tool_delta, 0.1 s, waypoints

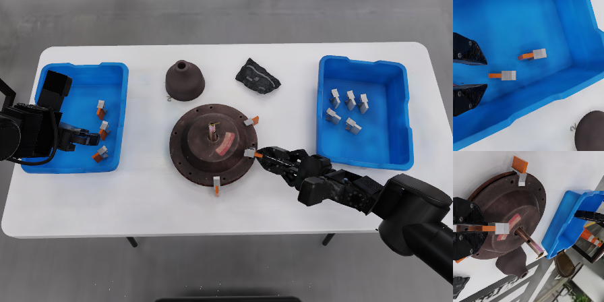R 89 757 298, -75 43 51, 19 -60 78, 7. L -350 794 364, 13 91 39, 94 0 -34, 25. Camera 864, 0 93 38, 100 0 0

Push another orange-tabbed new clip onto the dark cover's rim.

R477482494508499525493 L499501500500500500499
